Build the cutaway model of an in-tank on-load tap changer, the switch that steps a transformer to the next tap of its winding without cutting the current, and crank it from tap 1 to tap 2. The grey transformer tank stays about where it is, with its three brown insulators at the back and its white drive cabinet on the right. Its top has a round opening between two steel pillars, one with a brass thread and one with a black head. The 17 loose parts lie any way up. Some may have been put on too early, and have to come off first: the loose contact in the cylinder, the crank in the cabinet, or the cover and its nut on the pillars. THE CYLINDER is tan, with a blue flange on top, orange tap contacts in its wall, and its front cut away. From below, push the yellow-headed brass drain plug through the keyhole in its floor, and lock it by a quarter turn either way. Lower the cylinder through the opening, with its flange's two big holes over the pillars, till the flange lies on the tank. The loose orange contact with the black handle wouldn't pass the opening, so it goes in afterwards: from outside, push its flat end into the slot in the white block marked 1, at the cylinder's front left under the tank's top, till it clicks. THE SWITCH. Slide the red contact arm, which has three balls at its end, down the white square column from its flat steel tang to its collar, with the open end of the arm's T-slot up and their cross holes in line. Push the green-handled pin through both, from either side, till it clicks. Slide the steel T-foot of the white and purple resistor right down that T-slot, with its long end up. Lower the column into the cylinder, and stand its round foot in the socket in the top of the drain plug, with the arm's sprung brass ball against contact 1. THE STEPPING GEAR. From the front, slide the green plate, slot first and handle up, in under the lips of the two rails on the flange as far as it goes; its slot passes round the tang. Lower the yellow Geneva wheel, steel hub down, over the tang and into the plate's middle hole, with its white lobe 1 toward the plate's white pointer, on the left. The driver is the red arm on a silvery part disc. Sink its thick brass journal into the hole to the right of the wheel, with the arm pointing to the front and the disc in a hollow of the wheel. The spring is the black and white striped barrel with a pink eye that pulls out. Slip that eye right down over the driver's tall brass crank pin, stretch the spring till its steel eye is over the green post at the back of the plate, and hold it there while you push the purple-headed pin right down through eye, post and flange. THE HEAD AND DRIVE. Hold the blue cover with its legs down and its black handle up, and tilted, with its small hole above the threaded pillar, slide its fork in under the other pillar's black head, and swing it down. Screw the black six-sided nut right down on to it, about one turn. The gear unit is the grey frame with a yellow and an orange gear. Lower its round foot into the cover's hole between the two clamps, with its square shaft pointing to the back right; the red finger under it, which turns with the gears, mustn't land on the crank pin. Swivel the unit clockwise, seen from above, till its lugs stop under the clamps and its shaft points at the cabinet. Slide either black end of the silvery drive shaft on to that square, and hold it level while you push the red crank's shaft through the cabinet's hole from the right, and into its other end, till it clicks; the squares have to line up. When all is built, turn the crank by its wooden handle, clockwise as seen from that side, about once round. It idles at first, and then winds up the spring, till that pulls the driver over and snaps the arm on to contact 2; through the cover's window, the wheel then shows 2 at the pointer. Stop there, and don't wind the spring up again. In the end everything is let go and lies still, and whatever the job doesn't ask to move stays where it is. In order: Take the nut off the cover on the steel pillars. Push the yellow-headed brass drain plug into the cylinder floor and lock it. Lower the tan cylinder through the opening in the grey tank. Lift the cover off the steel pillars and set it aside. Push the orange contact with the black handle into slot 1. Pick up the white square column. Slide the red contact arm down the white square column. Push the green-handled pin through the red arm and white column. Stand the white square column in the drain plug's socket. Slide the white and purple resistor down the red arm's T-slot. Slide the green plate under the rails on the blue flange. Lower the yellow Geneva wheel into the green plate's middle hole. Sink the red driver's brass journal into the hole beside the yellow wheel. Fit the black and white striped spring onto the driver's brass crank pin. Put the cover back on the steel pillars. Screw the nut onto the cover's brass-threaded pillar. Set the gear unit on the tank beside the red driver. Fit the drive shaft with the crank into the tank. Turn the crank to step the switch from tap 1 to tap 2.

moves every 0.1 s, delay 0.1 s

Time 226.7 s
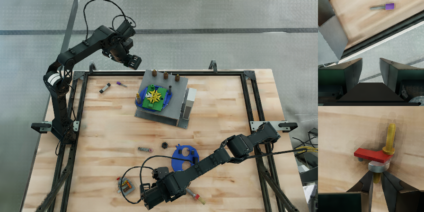C564 R497756266476597502596524513010 L458720408515597520414503551027

R501478503501500500491 L519480464502513493500
R501472506502500501491 L523474453502516491500
R503466521509499502491 L525471449502518490500
R504464536515498502491 L524471450502518490500
R506461549521497502491 L524472450503518490500
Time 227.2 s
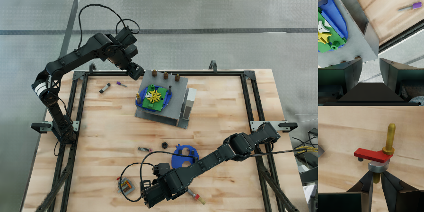C564 R498744271475596509596523516010 L468708388532593518430511570027

R508458555523497502491 L525472449503518490500
R508457556525497502491 L525472449502518490500
R508457556525497502491 L525471449503518490500
R508457556524497502491 L525471449503518490500
R508457556524497502492 L525472449503518491500
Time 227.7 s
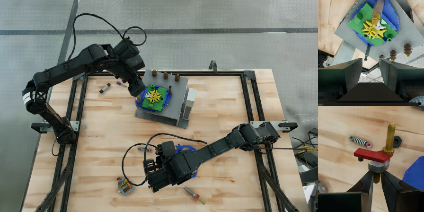C564 R501723298470584544593517531010 L481694363552585508458517589027

R508458556524497502492 L525472449502518491500
R508457556525497502492 L525471450503518490500
R508456556525497502492 L520477460502515492500
R509456555525497502492 L515483470502511494500
R507466545520498501492 L507492486501505497500
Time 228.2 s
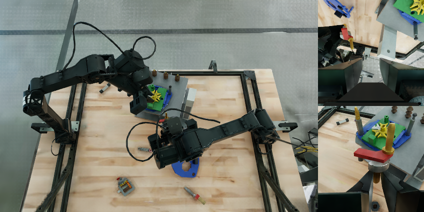C564 R504702326463559572590505543010 L493681340565576495487517598027

R505474533514498501492 L502498496
R502487516507499501492 L500501501
R501495506
hold
hold
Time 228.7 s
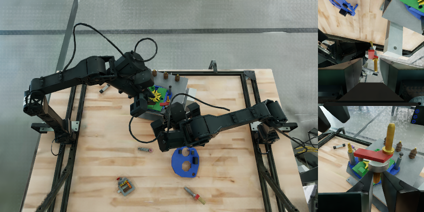C564 R505693338460545579589498546010 L494680338566575493491517598027

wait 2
L505507500
L510511499499501500500
L510511500
L508509500
L507507499
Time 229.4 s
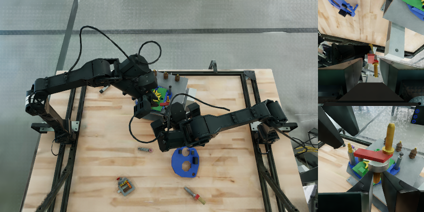C564 R505693338459545579589499546010 L497683338566575492491518598027

L506506499
L503503500
L503502500
L503503500
L504504500
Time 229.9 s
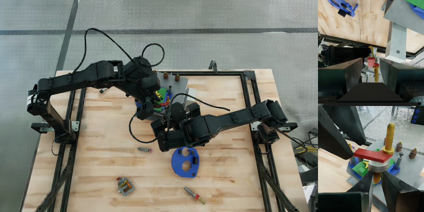C564 R505693338459545579589499546010 L499686337566575492492518598027

L503504499
L502503500
L502502500
L502502500
hold
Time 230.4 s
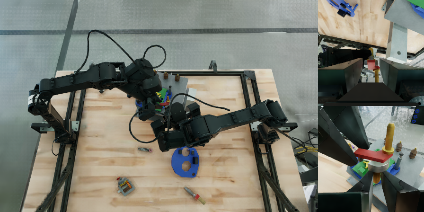C564 R505693338459545579589499546010 L500687337566575492492518598027

hold
L500501501500500500473
L500501500500500500473
L501500500500500500485
L501499500500499500490
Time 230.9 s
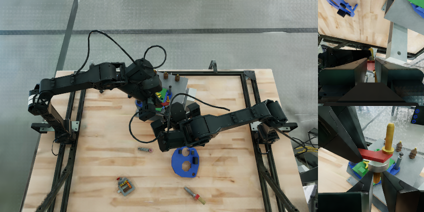C564 R505693338459545579589499546009 L500687337566575492492518598011

L500499500500500500490
L500500501500500500490
hold
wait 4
R500500500500500500514
R500500500500500500511
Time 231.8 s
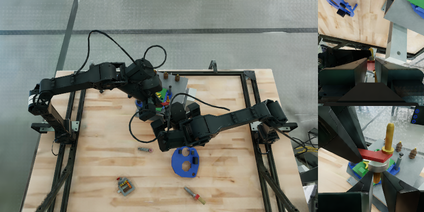C564 R505693338460545579589499546010 L500687337566575492491518598011

R500501500500500500509
hold
hold
hold
hold
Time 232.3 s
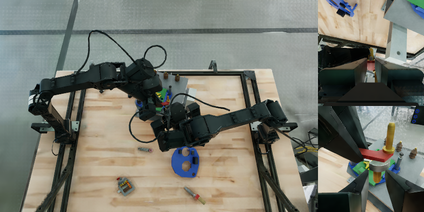C564 R505693338459545579589499546020 L501687337566575492491518598011

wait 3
R503497495
R505494489
R507480482498499504540
R509469479497499508540
R509449483495498516540 L500506504500493501490
R508435489494498521527 L501510508500486501490
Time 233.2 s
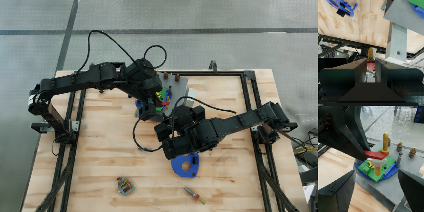C564 R507684330455544578588507547058 L501688337566575493491518598011

R512430498492498522515 L501519515501476503490
R517431502491498521506 L501524519501470503490
R521455526490494507500 L500527521501466504490
R523476547488491495500 L500527522501466504490
R523507557488488483500 L500527522502466504490
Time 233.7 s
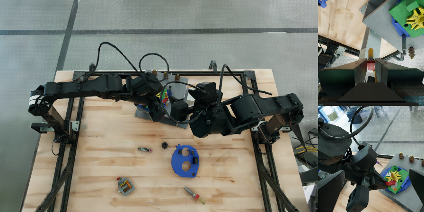C564 R514655335440542568580536548079 L501698345558578523447514584011

R523525554489486478500 L499527522502466504490
R523541549488482477500 L500526520501466504490
R525546544486479479500 L499525520501466504490
R517552536481475485500 L499526519501467504490
R508555530477472490500 L499526519501468504490
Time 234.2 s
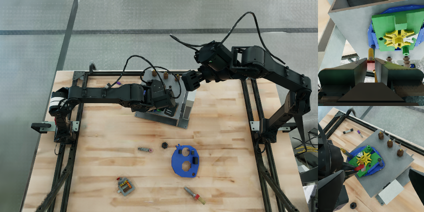C564 R527671361447576536575522563079 L500711355529580553409506541011

R491558525476473496500 L500519514501476503490
R478559521476476500500 L500514510501484502490
R471560517476480503500 L500507505500493501490
R471559517477482505500 L500502502
R478547515482487506500
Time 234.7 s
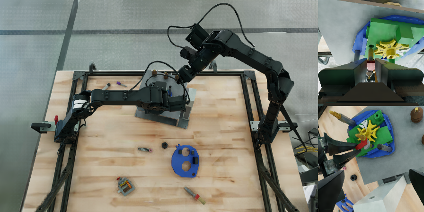C564 R520700372446581479548551572079 L500719361508580559401502511011

R485534513486492506500
R492516507493496504500
R497505502498498502500
hold
hold
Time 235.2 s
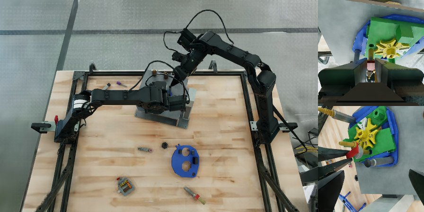C564 R515712376444572460537565566079 L500718361508580559401502511011

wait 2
L499502499500500502490
L499503498499499504490
L500503499499499503490
L500503500
L501504500
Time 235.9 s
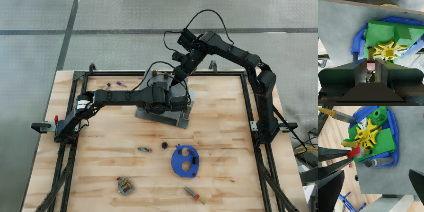C564 R515712376444572460537565566079 L500720360504581559401498510011

L500504500
L500503500
L500504500
L500505500
L500504500
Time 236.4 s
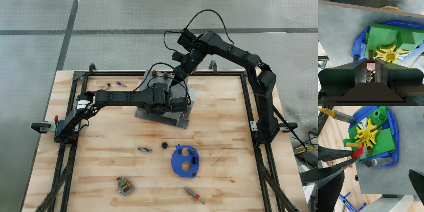C564 R515712376444572460537565566079 L500722360505581559400498510012

L500503500
L500504500
L500505500
L500503500
L500503500
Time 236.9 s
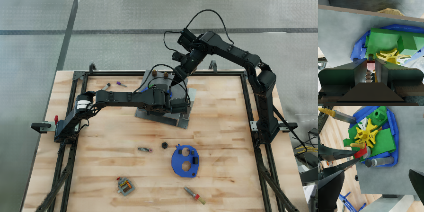C564 R515712376444572460537565566079 L500724360504581559400498510012

L499504500
L500504500
L500503500
L500504500
L500504500
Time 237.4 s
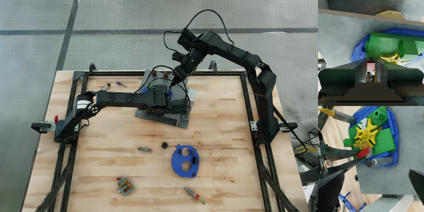C564 R515712376444572460537565566079 L500726360505581559400498510012

L500505500
L500503500
hold
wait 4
L500501500500500500514
L500501500500500500511
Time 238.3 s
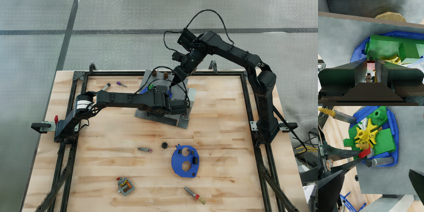C564 R515712376444572460537565566079 L500727360505581559400499510012

L499500500500500500509
hold
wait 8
R495496512497505503500 L500496497
R490494525495510505500 L500491494
R486489542492516509500 L498478492496499497509
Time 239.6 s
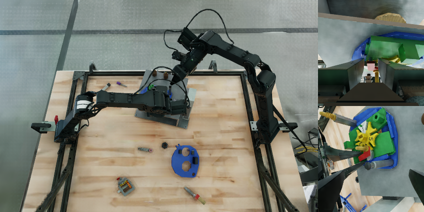C564 R513712378440570461538567564079 L500726360505581559401499510021

R484485554490520512500 L496469491492497493509
R487482561488520514500 L494455501483496485506
R491481562487519514500 L492447509477495479500
R491488562487516514500 L488441513476496475500
R490496562487515514500 L486438511478498475500
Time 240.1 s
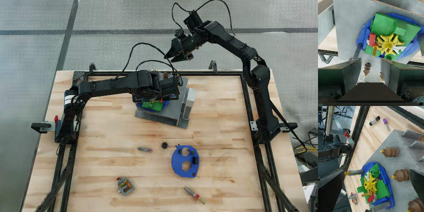C564 R506705407417549474539585536079 L497706360521590538403523501030

R479517545490511511500 L475449518481495479500
R468535528494506508500 L465460526482492483500
R461547507497502504500 L458492534486487495500
R461548497 L456516537489485505500
R468538493 L457535534491484512500
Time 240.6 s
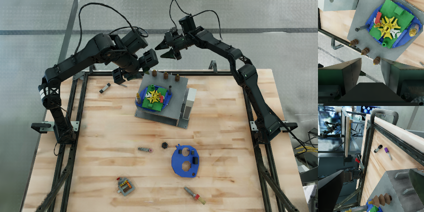C564 R493719422408534481531593519079 L482689372541590517414544476030

R476529494 L458541531492485515500
R489514498 L459546526492485516500
R496504499 L458545525493484516500
L458546524491483514500
L459547523491482512500
